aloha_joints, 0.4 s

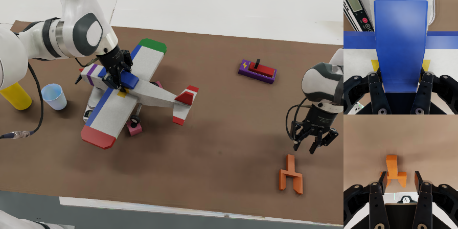R joints 11 -2 -16 -136 2 105 3, 355 -423 66, -48 7 -87, -13 -99 0, 50. L joints -21 1 1 -120 -20 121 -78, 512 201 138, -9 -28 -96, 95 -30 0, 57. Camera -4 8 856, 49 3 -87, 9 -100 2
[-0.362, 0.020, 0.021, -2.095, -0.346, 2.111, -1.366, 0.65, 0.190, -0.036, -0.275, -2.366, 0.034, 1.841, 0.049, 0.57]

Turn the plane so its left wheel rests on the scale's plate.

[-0.359, 0.009, 0.020, -2.023, -0.320, 2.004, -1.317, 0.19, 0.190, -0.036, -0.275, -2.366, 0.034, 1.841, 0.049, 0.57]
